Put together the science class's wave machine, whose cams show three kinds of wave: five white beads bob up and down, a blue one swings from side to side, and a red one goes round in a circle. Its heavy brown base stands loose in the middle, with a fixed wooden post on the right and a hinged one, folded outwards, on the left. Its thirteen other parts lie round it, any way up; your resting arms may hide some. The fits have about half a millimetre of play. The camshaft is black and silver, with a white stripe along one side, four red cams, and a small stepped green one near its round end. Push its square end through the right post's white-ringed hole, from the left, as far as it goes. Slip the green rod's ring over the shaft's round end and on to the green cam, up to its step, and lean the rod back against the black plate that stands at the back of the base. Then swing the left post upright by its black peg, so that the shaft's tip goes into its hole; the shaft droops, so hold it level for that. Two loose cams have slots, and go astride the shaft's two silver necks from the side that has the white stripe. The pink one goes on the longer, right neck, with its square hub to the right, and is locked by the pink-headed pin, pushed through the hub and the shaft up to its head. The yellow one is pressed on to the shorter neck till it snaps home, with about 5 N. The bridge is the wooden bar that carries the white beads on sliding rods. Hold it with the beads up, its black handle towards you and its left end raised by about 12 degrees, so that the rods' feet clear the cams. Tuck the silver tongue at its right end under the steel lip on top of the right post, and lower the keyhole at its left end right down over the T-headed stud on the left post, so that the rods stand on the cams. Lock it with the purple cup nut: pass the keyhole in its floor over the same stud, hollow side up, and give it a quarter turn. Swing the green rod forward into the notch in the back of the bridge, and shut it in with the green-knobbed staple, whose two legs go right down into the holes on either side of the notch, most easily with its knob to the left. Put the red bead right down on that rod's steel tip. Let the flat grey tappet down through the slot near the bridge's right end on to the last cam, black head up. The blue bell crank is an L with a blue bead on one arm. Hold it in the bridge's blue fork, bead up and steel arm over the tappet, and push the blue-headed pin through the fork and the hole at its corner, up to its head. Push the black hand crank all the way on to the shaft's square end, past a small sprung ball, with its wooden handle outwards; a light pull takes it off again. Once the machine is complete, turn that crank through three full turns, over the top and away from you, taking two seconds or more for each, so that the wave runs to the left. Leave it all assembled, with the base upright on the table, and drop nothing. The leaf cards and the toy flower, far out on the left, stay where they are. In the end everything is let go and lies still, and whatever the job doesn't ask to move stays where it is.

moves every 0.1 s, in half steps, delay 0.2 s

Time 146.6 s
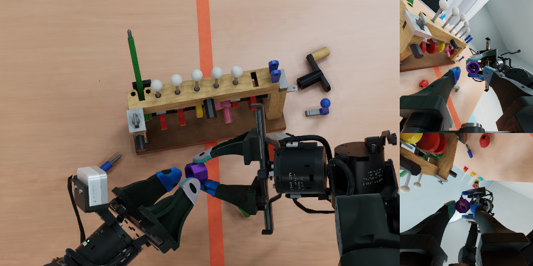C573 R499693299404528506510552415026e547662246 L498695299570506571550424458042e435650239

L505498508
L504498504
hold
L504498500
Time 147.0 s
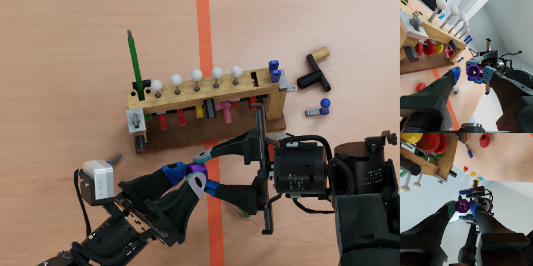C573 R499693299404528506510552415026e547662246 L499695300570506571549424458042e436651240

L504498500
L502498502
L502498500
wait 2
L500498500502500500460
L500500500500500500460
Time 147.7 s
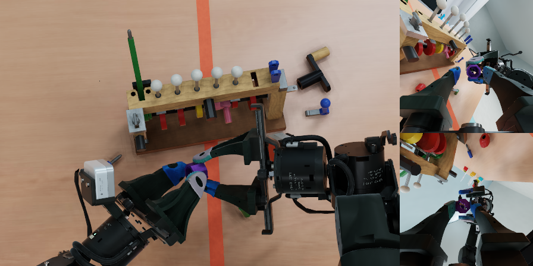C573 R499693299404528506510552415026e547662246 L500695300570506571549424458042e436651240

L500500500500500500472
L498500502500498502475
L498500502500498502475
L498500502500498502475
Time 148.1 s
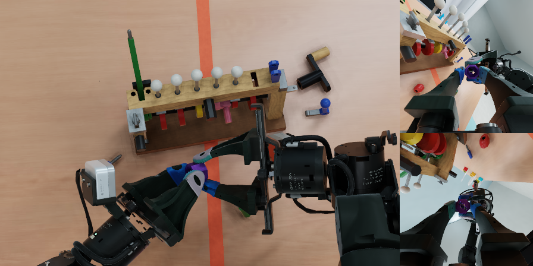C573 R499694299404528507510552415026e547662246 L500694300570505571549424458026e436651240

hold
hold
hold
hold
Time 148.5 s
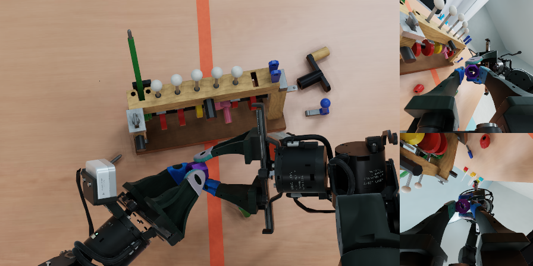C573 R499693299404528507509552415026e547662246 L500694300570505571549424458026e436651240

R500500500500500500514
R500500500500500500512
R500500498500500500509
L502500496
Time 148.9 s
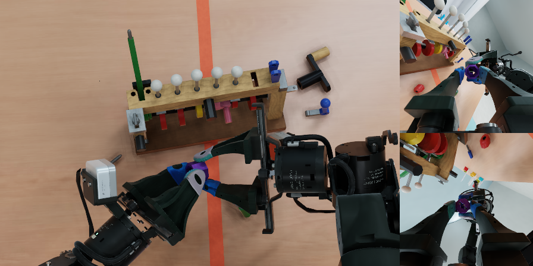C573 R499693299404528507509552415036e548662246 L500694301569506572550424459026e436651240

L502500496
L504500496
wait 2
R524494500
R548484499502502500500
R558486502523500492500 L496492506498504524490
R554492504539498483500 L489484509496506550490
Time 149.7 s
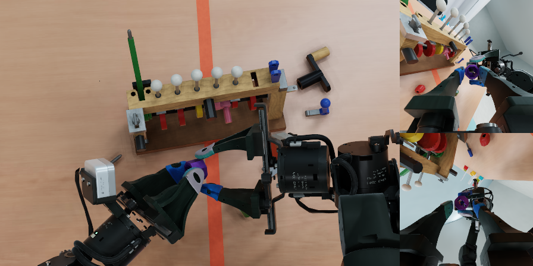C573 R503692299404527506509552415036e549662245 L500694301569506572550424458026e434650240

R544494505550496478500 L485470517498506556490
R542496507552496474500 L490462521500506554490
R539498509554496474506 L488462523500506554490
R539498509554496474506 L484464523500506556490
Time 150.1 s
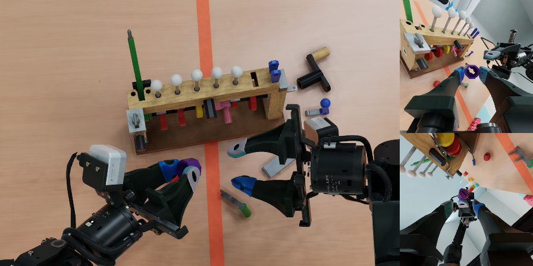C573 R512690299408537515519574435036e554661241 L497693302564536568574447458026e428644241

R538498507554496474505 L478464532498506556490e486478521
R538498507554496474500 L473464536496508556490e494484532
R540498507554496474500 L458464553494510554490
R540498507552496474500 L449470563490512553490
